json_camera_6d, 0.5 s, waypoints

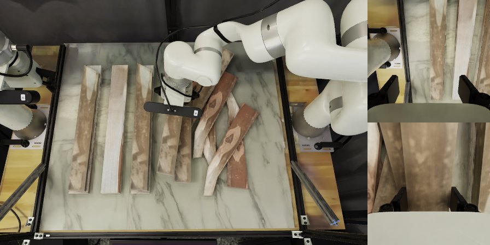R -27 -77 951, -5 34 94, -99 -13 0, 61. L -407 -93 734, 1 34 94, 100 -1 0, 88. Camera 954, -1 -34 -94
{"right": {"position": [-0.027, -0.077, 0.951], "rotation": [-0.124, 0.931, -0.343, -0.991, -0.133, -0.002], "gripper": 0.061}, "left": {"position": [-0.407, -0.093, 0.734], "rotation": [-0.003, -0.939, 0.344, 1.000, -0.005, -0.005], "gripper": 0.088}}

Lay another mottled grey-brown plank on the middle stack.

{"right": {"position": [-0.226, -0.040, 0.939], "rotation": [0.008, 0.940, -0.340, -0.994, -0.031, -0.109], "gripper": 0.050}, "left": {"position": [-0.407, -0.093, 0.734], "rotation": [-0.003, -0.939, 0.343, 1.000, -0.006, -0.006], "gripper": 0.089}}
